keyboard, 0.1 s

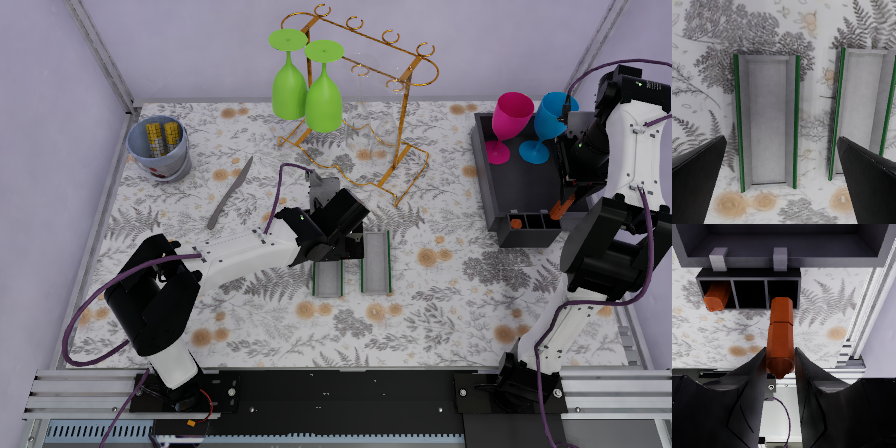R 438 758 501, 0 99 12, 100 0 0, 20. L -18 871 451, 9 81 58, 99 -11 -1, 90. Camera 945, -1 86 50, 100 1 0

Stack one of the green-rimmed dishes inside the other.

R> x11
